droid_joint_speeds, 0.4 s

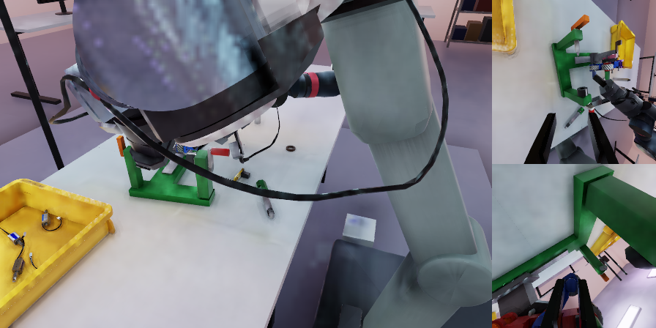R joints -15 -16 33 -109 -8 38 136, 340 19 100, 62 54 -57, -15 79 59, 16. L joints -4 89 -10 -128 93 36 56, 285 215 208, 25 -56 -79, 1 -81 58, 43. Camera -87 676 538, 33 -77 -54, -92 -39 -1

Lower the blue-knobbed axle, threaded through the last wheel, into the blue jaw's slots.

[-0.01, 0.00, 0.00, 0.05, 0.00, -0.04, 0.00, 1.00, 0.00, 0.00, 0.00, 0.00, 0.00, 0.00, 0.00, 0.04]
